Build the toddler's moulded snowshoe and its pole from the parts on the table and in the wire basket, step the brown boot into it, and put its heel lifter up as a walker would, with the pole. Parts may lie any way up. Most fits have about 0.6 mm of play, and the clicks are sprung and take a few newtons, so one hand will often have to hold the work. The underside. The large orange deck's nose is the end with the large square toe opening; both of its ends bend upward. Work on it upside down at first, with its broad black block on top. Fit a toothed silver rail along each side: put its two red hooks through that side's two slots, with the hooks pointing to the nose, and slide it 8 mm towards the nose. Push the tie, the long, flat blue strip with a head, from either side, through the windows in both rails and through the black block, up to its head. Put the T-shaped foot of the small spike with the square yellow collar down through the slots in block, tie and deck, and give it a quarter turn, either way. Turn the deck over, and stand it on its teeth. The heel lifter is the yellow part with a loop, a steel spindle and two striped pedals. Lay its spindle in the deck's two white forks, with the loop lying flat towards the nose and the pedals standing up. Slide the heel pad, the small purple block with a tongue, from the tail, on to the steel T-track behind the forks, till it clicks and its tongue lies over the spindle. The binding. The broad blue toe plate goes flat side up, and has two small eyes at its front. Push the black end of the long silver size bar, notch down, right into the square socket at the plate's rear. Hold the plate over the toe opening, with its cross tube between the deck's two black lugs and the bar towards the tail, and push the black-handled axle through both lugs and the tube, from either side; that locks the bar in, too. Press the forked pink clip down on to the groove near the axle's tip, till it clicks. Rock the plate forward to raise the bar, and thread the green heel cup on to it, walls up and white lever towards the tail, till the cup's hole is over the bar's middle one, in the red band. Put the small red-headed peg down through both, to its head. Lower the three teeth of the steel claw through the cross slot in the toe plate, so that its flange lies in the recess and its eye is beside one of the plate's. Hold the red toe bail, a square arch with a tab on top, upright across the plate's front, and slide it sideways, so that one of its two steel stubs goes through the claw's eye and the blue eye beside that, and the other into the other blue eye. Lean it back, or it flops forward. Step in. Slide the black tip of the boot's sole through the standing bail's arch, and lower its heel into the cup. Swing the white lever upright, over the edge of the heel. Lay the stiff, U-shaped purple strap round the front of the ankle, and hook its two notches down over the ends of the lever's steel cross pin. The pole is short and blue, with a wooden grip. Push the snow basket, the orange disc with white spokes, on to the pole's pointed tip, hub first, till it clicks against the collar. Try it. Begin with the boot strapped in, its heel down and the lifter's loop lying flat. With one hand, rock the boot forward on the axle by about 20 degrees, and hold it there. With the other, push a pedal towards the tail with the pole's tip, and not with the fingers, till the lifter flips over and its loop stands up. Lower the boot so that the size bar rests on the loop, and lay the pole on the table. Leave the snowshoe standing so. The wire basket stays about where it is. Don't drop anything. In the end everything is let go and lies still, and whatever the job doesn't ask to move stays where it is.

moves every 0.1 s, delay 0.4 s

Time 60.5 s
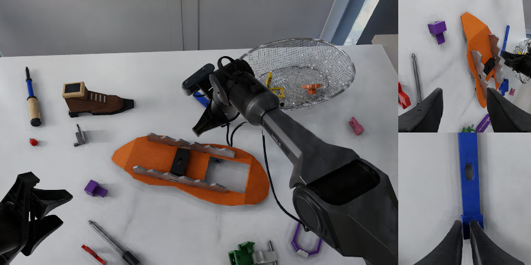C557 R513656363499594534576479561018 L446622295545567559542426553045

R503496502
R500499501
R498501500
R495501499
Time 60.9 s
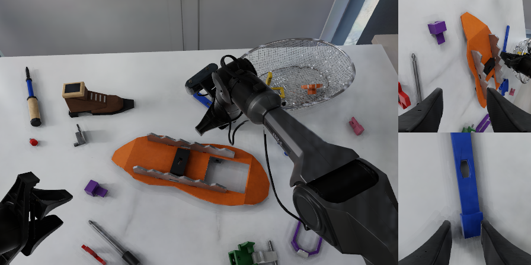C557 R515656363501595533577479560030 L446622295545567559542426553045

R494500500
R494502500
R494502500
R493502500
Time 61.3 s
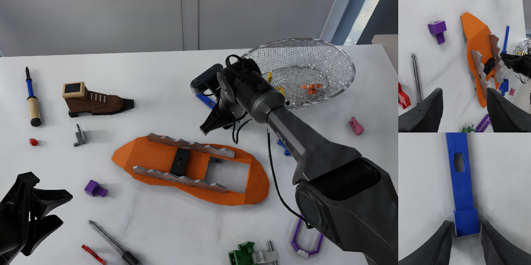C557 R518657364502595532578479559030 L446622295545567559542426553045

R494501499
R494501499
R494502499
R494502499
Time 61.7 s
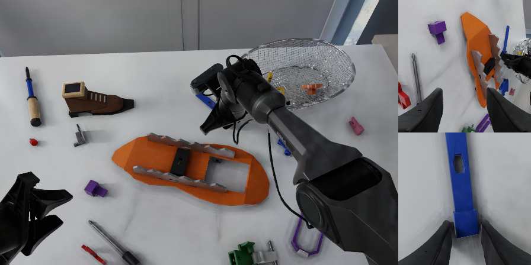C557 R518657364501595532578479559030 L446622295545567559542426553045

R494502499
R494501499
R494501499501499501470
R494502499501499501470
R495501499500499501478
R495501499500499501478
R495501498500499500478
R495501499
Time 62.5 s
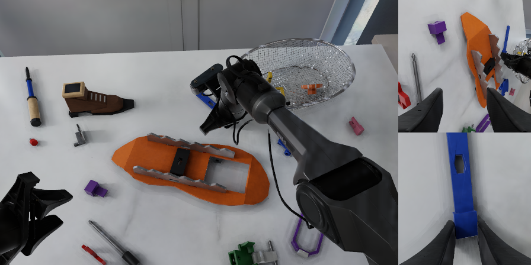C557 R517658364501594533578479559023 L446622295545567559542426553045

R496501499
R496501499
R497501499
R497500499
R497500499
R497500499
R497501499
R498487496
R499474493499500500490
R497453486
R495431481
R477425467502506503490
R460429455503511506490
R448445441503515508490
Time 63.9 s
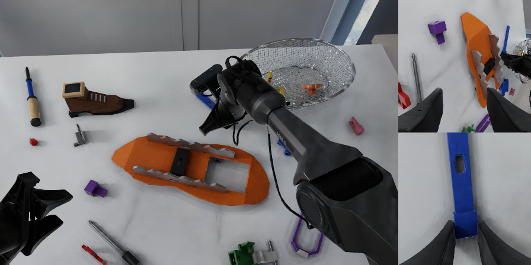C557 R517657363501595532578479560023 L446622295545567559542426553045

R447458433501516508490
R455468428501518507490
R460472427502519508490
R469479426502520508490
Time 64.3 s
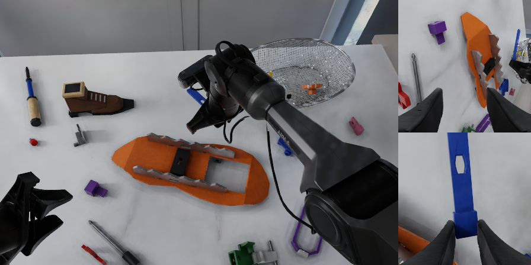C557 R509641351501596529582483555023 L446622295545567559542426553045

R473485424502519508490
R481495423502519507490
R487501423502519506490
R496508424502519505490
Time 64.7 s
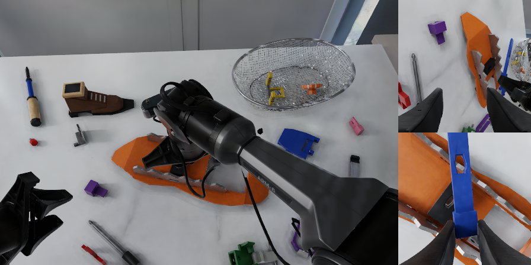C557 R494637323501597525591489540023 L446622295545567559542426553045

R502512425502518504490
R506522442502515503490
R506531459502512503490
R502530483503507504490
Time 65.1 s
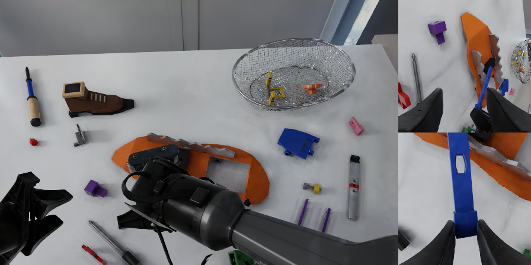C557 R490641295503597522597492522023 L446622295545567559542426553045

R498528497503504504490
R496515504503501503490
R495502506503500503490
R497498506502500502490
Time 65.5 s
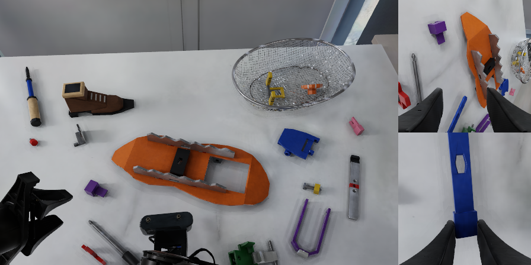C557 R494652274507598521599491507023 L446622295545567559542426553045

R497498505
R497498505
R497498505
R497498505
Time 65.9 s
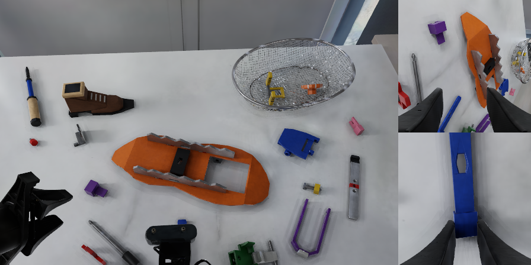C557 R494658273506597522600493504022 L446622295545567559542426553045

R497498505
R499497505502500501518
R500496505502500501519
R498484502502500501515
R496469499
R500450496499502502500 L513503495496506500500
R503433494496503504500 L525506490492512501500
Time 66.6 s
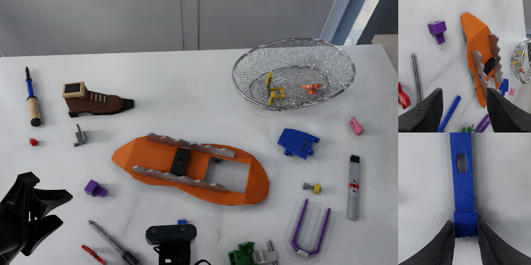C557 R494658273506597522600493504031 L446622295545567559542426553045

R520440500487508513500 L541511480485520504500
R536455507479512521500 L550515471481526508500
R543466515480516530500 L552519463479529514496
R539469517485518535500 L550522459478530519500
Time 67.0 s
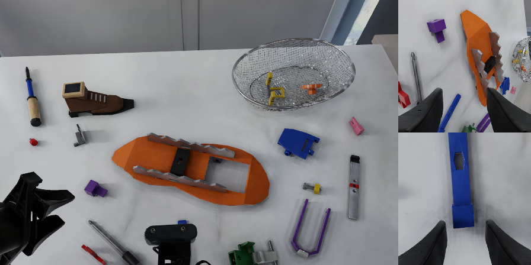C557 R494652272506597521600493504039 L448623294546568556544427552045

R533466526497521538500 L542523460482527525500
R532463533506524538500 L535523462487525529500
R540462542516528535500 L530519470495521531500
R547462547522532531500 L528516476502519532500
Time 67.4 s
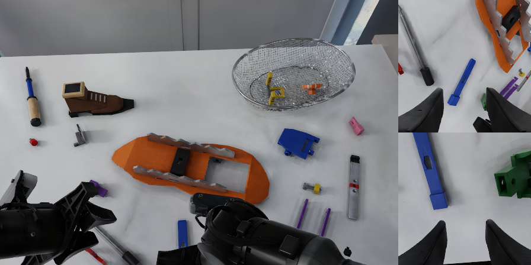C557 R506640273488599499598512487039 L465627286552581526565442549043

R555466545525533523500 L532511483511516530500
R560469542526534516500 L536507488518514528500
R554474532523528509500 L538508492521511520500
R547478523520523505500 L539510496523509514500
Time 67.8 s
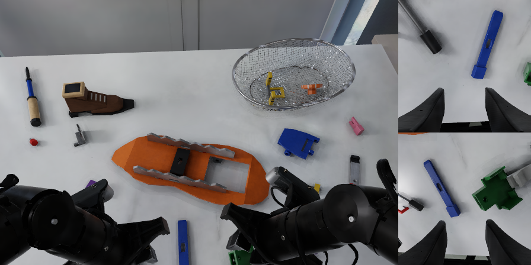C557 R516633281455589505582543462039 L477633276532595501589469534042

R528482514513513502500 L524521501516505507500
R513485508509506501500 L510530506509501503500
R503486505506501501500 L502523507503500500500
R500487503505500501500 L500513504
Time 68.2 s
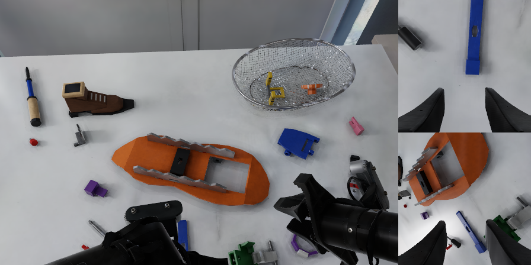C557 R534627295447573543552568448039 L490637271502599512599496513042

R500488503505499501500 L499505503
R500488503505499500500 L498502503
R499490502504499500500 L498502502
R498493501 L498502502
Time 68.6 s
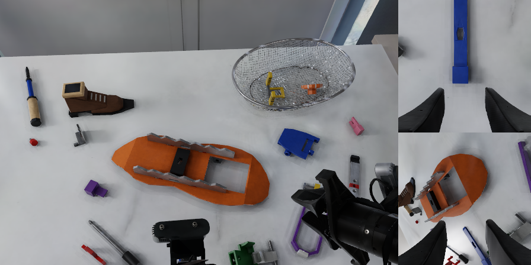C557 R541626298452569555545573448039 L496645271495597524600503507042

R498495501 L498501501
R498497501 L499500501
R499498501
R499498501
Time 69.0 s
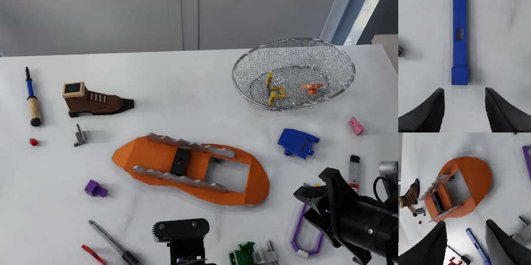C557 R542624298452567557544575450039 L496645271496597524600503507042

hold
hold
hold
hold
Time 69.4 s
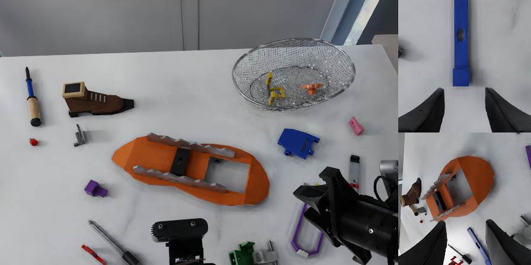C557 R541623298451566557544575451039 L495646271496597524600503507042

hold
L500503501
L499506501
L499508501
L498510501
L498511501500500502500
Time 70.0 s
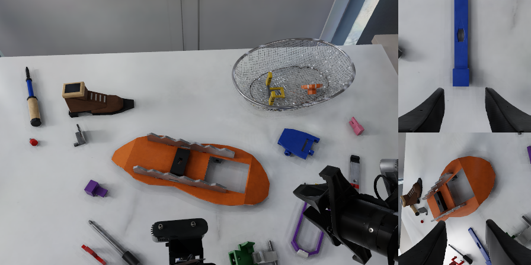C557 R541622299451566557544575451039 L495646271496597524600503507042

L498511502
L498511501
L498512501
L498510501
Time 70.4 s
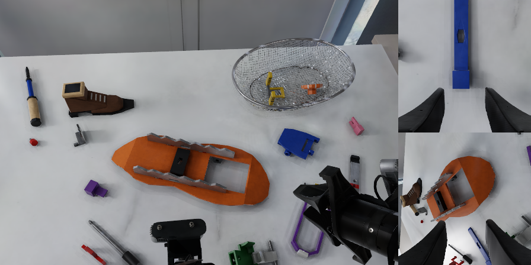C557 R541623299451566557544575451039 L495647272496597524600502508042

L499510501
L499510502
L499510502
L499511502
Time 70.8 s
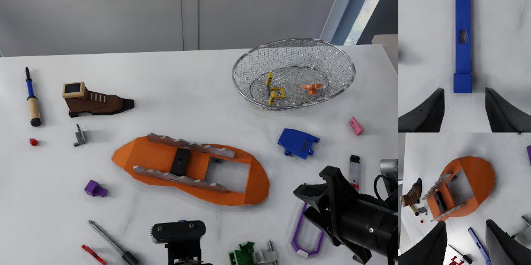C557 R541623299451566557544575451039 L494650272495597525600503508042

L499511502
L499511501
L499511501
L499511501
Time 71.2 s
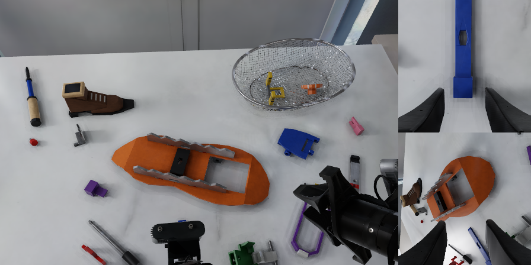C557 R541623299451566557544575451039 L494652273495597525600503508042

L499511501
L499512501
L499509501
L499508500
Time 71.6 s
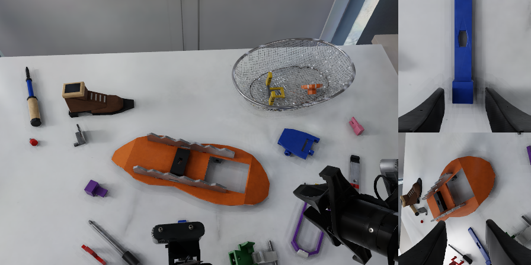C557 R541622299451566557544575451039 L494655273495597525600503508042

L499507499
L499507499
L499508499
L499507499499500501460
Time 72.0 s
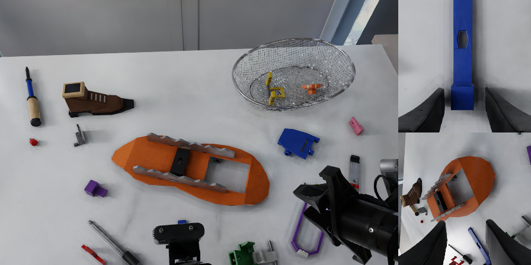C557 R541622299451566557544575451039 L494657274495597525600503508042

L500500500500500500460
L500500500500500500473
L499501500500500500480
L499501500500500500480
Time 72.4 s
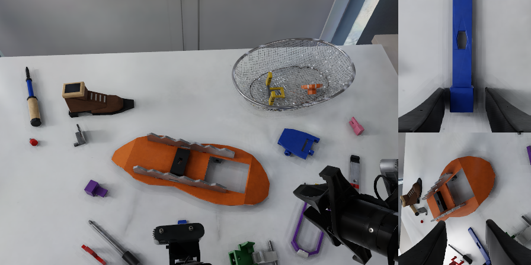C557 R541622299451566557544575451039 L494658274496597525600502508035

R512509503500500492500 L498488499500500501480
R523517506499500484500 L498476498
R541525512500499472500 L499457498
R556530518501498463500 L499444498
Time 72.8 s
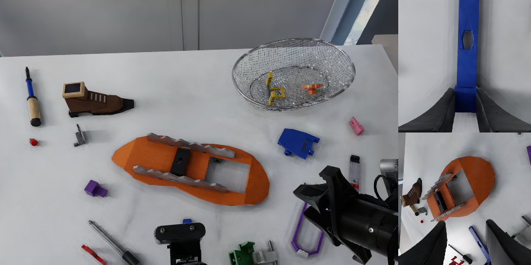C557 R541622299451566557544575451039 L495658274497597525600501508021

R566525528506495455506 L479455509499511501490
R569517535510492452506 L458473520500523501490
R559503544516487453506 L451500529501527501490
R548493550519483455500 L458518531502526501490
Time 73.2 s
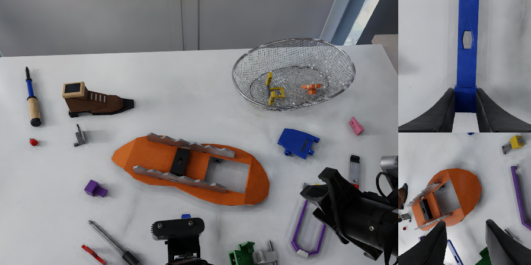C557 R548627301463573557559566453039 L495650275497596527600501508021

R530487547518481463500 L482524529502517500490
R513488537515481474500 L497515518502509499490
R500487538516476477500 L506515517501504499490
R480489538518468480500 L506510510
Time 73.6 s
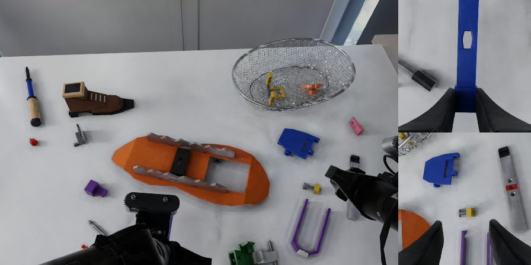C557 R567632312494576565589534469047 L482643281501597526599502488021

R464489539519460480500 L505506507
R446495527517455486500 L505501504
R435502514514451490500 L505500503
R428512493509449495500 L505500503
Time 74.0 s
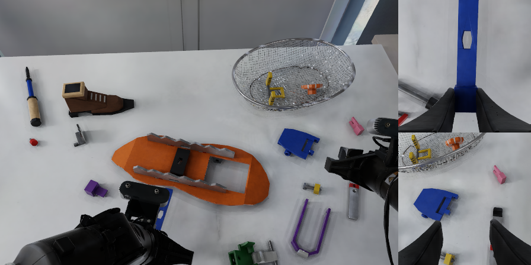C557 R572629324501565576599509491048 L478648286504596527598502478021

R426518478504448499500 L504500502
R431524458497448503500 L502499501
R437527444492448505500 L501500500
R446529440489454506500
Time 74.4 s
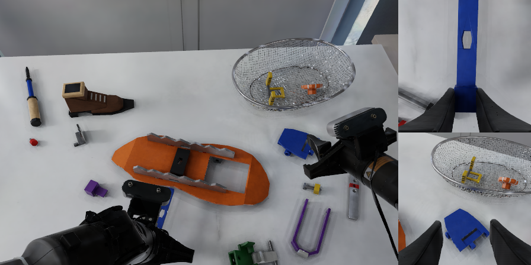C557 R554627333468550580589487544048 L479649288504596527597502477021

R453529441487460506500
R459525464491475504500
R463522485495488503500
R476513498498496502500
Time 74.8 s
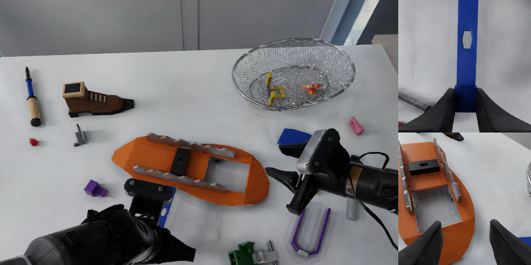C557 R533634320428551548550489586048 L479649288505596527597502476021

R488507502
R498503503
R500503502
R500503501
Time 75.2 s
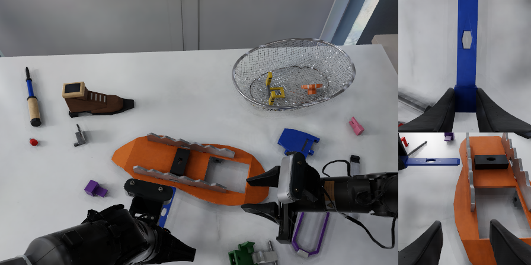C557 R520642308417551521523498597048 L479649288505596527597502476021

R500503501
R500502501
hold
hold
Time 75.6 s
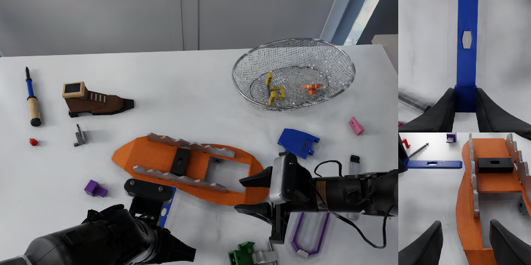C557 R518642309416551520523498597048 L479649288505596527597502476021

hold
hold
R495508501
R492514503499500501500
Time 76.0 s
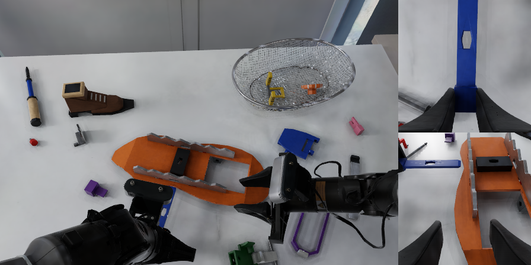C557 R518643309416551521524499597048 L479649288505596527597502476021

R490517504
R493511503
R493507504
R492504504
R492504504
R492504503
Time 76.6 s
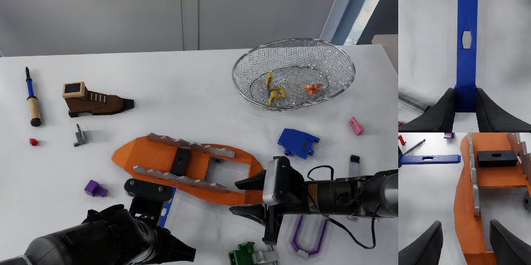C557 R516647309416550520524500597048 L479649288505596527597502476021

R492504503
R493503503
R494502503
R496502502
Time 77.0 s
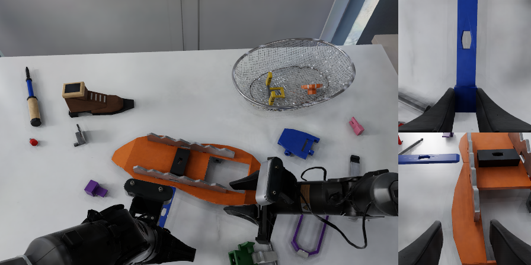C557 R513649310416550521524500597048 L479649288505596527597502476021

R497501502
R498501501
R499500501500500500460
R500500501500500500460
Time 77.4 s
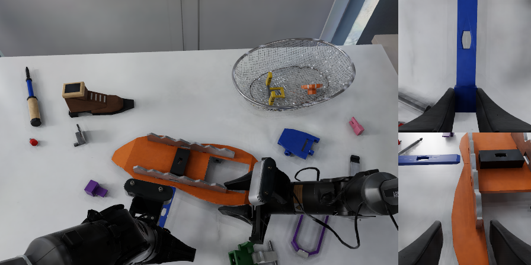C557 R511650311416550520524500597048 L479649288505596527597502476021

R500500501500500500466
R500500500500500500469
R500500500500500500469
R500500500500500500469
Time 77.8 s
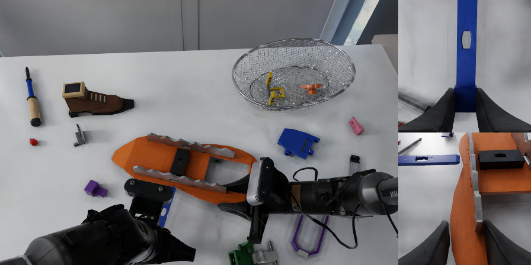C557 R511651311416550521524500597033 L479649288505596527597502476021

hold
hold
L500501500499499499490
L499503500
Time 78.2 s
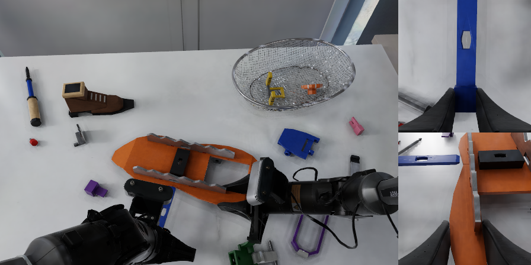C557 R511651311416550521524500597032 L479649288505596527597502476021

L500502502
L500501506
L500501508
L500500506
L500500503
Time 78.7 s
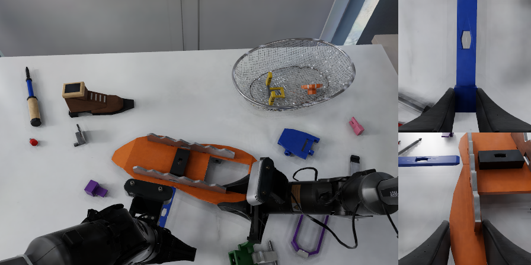C557 R511651311416550521524500597032 L480650288506596527597501477021

hold
hold
L498500500
L498500500
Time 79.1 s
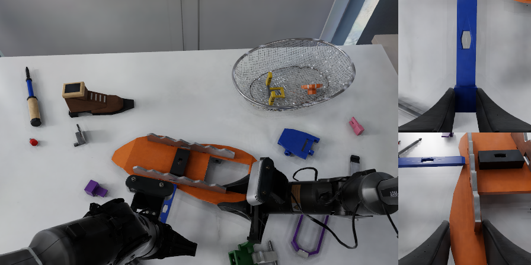C557 R511651311416550521524500597032 L480650290506596527597500477021

L498500500
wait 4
L498501499499499500490
L498501500
hold
hold
hold
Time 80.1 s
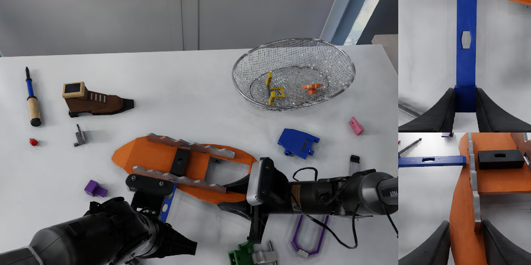C557 R511651311416550521524500597032 L480650290506596526597500477021

hold
L500501499
L501501500501501500490
L501501501
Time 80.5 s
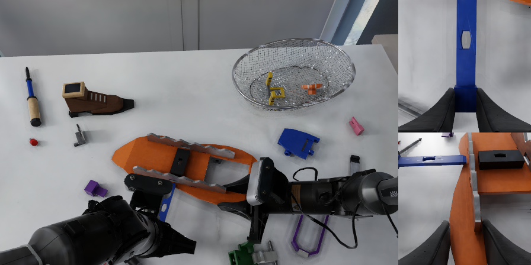C557 R511651311416550521524500597032 L480650291506596526597500478021

L501501502
L501500503
L502500504
L502499505
L503499506
L503499508
L503499509
L503498509
L504498510
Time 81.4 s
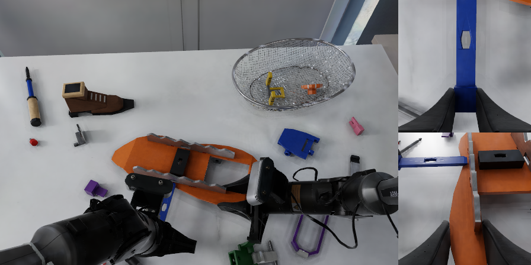C557 R511651311416550521524500597032 L480650291506596526597500478021

L504499512
L505499512
R499500497 L505499513
R499500497 L505499513
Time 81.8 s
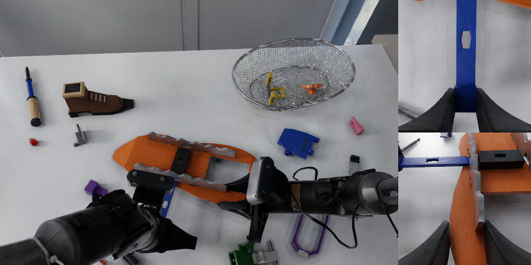C557 R511651311416550521525500597032 L480650293505597526597501477021

R499500497 L504499513
R498500496 L500500500500500500490
R498500495 L500500500
R498500495
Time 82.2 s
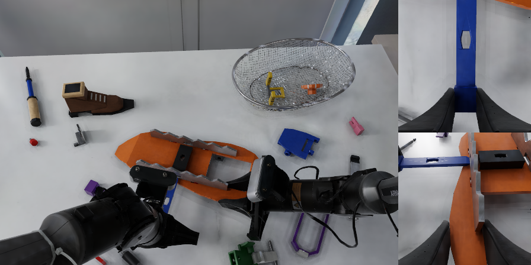C557 R511651313417550523527500596032 L481650294505597525597501477022

R498500496
R498500496 L500500498
R498500496 L499499495501500499490
R498500496 L498499493502500499490
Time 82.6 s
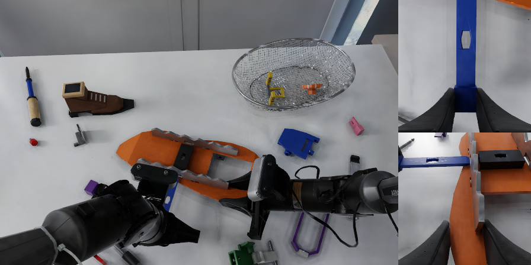C557 R512651313417550523527500596032 L481650295505597524597501476022

R498500497 L498499491
L498498492
L499497493502500498490
R501500502 L500497495
R502500503 L501497498
R502500504 L503497499
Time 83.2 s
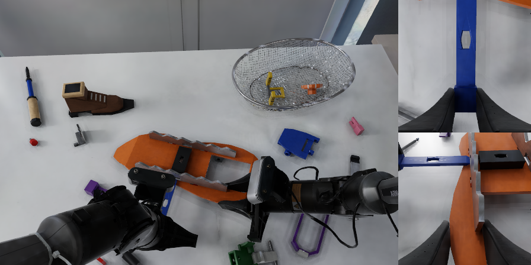C557 R511651312416550521525500597032 L480650293505597525597501477022

R502500504 L503497500
R502500503 L503497500
R502500503 L503497500
R502500503 L503497500
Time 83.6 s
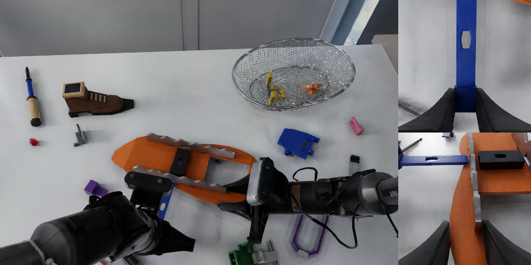C557 R511651311416550521524500597032 L479650291505597525597501477022

R502500503 L502498500
R501500502
hold
hold
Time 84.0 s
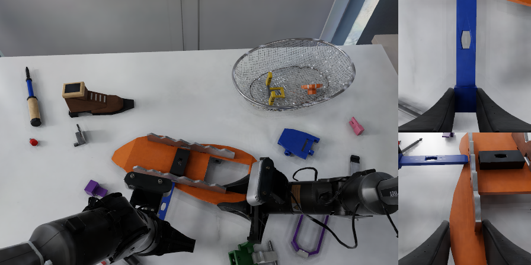C557 R511651311416550521524500597032 L479650291506596526597500477022

hold
hold
L499501500500501501490
L499501499
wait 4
